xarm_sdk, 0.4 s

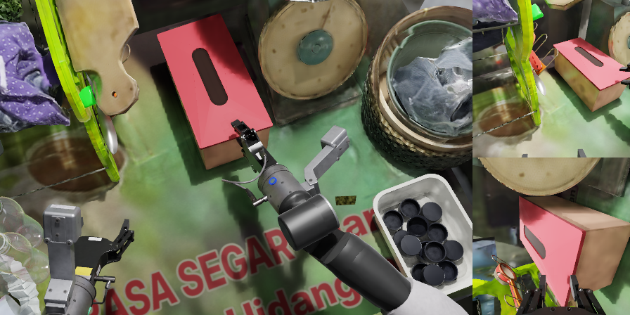R 533 -77 145, 87 11 -48, -47 -7 -88, 32. L 440 199 185, 74 -35 -58, -43 -90 0, 69. Camera 118 86 1101, 36 -14 -92, -35 -94 0
right.set_servo_cartesian([532.7, -77.1, 145.1, -118.5, -0.7, -82.3])
right.set_gripper_position(388)
left.set_servo_cartesian([439.9, 199.4, 184.5, 179.7, -54.7, -25.1])
left.set_gripper_position(832)

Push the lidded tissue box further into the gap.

right.set_servo_cartesian([518.1, -72.9, 122.5, -115.9, -0.3, -88.6])
right.set_gripper_position(142)
left.set_servo_cartesian([440.0, 199.6, 184.3, 179.7, -54.7, -25.0])
left.set_gripper_position(844)
